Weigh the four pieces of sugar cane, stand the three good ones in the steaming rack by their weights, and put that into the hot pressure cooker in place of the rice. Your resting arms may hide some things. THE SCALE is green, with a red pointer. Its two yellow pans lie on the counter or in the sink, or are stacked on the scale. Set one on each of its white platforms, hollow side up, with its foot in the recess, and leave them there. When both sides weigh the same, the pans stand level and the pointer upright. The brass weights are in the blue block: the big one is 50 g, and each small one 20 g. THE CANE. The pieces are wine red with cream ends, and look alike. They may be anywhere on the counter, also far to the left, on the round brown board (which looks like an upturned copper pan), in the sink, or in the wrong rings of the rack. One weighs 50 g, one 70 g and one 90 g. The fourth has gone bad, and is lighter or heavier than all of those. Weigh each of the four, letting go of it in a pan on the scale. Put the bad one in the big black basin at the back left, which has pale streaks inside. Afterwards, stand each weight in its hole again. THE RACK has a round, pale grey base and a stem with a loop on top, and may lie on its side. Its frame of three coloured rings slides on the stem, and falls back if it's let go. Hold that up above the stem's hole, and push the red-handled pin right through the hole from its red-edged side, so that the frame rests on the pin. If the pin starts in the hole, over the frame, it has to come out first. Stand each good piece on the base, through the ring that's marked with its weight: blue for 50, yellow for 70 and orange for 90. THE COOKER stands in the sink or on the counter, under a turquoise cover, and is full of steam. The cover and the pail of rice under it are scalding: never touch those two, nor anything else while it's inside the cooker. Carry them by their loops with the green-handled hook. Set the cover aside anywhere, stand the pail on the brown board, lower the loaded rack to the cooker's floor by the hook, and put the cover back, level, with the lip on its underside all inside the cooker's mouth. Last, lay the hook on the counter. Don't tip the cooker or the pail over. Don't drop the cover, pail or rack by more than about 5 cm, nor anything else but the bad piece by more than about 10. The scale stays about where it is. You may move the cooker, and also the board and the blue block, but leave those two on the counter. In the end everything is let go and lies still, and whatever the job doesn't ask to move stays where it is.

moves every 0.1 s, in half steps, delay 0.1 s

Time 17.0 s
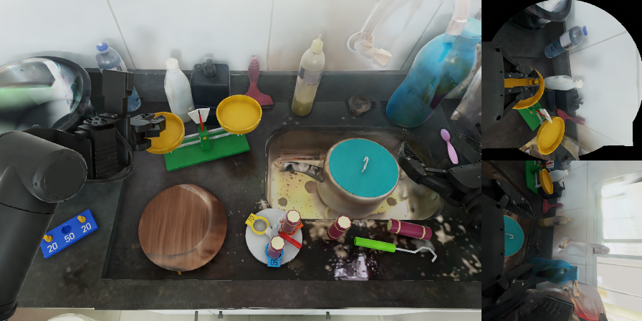C560 R595623344483526595598499518108e616652222 L450642368514564576598501482018e419607244

L502520499498500500517e507518498
L505508497499500498517
L500500500500500498513
L500502498500500500505
hold
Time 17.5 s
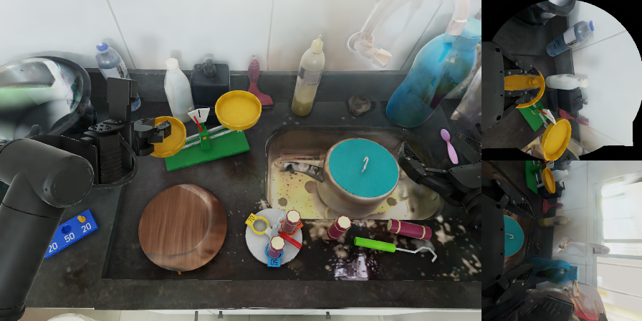C560 R595623344483526595598499518108e616652222 L451646368514564575598500482033e420609244

hold
hold
hold
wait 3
R483504492499492498460 L500488500
R467510484497482497460 L500476500
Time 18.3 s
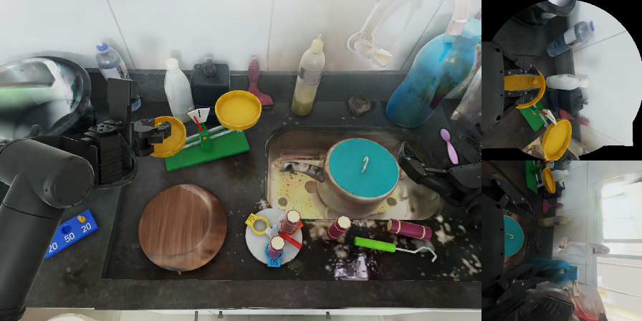C560 R594623344482526595598499519106e617651222 L451646367514565575598500482033e420609244

R432522465494462492460 L499446504
R406530453490448489460e597462488 L499426504
R394536444489440485472e614450507 L496434507
R396540444488436483483 L496452507
R385542440487432485492 L499478504
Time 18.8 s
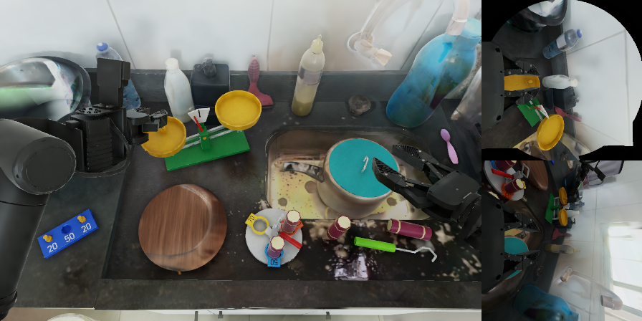C560 R571629333447536577581495559049e635644223 L451634367514565575598500482033e420606247

R388534444489432485500 L501490504
R386536442489432485500
R386534444489432485500
R389532447489434485500
R392528452493438486500
